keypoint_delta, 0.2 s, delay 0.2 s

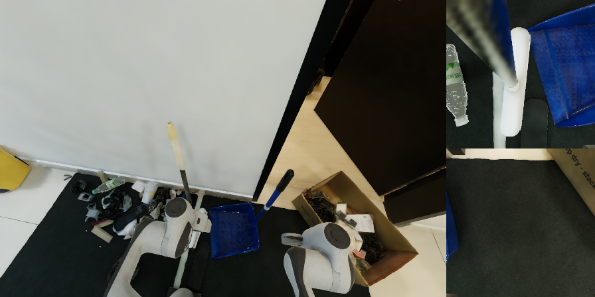R 322 849 77, 2 100 1, 99 -2 -16, 78. L -166 864 155, -1 100 -2, 98 0 -20, 78. Camera 1186, -1 83 55, 100 2 0

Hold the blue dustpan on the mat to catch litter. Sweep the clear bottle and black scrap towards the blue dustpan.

R502502499490497504492504517 L496484494505499514505500515
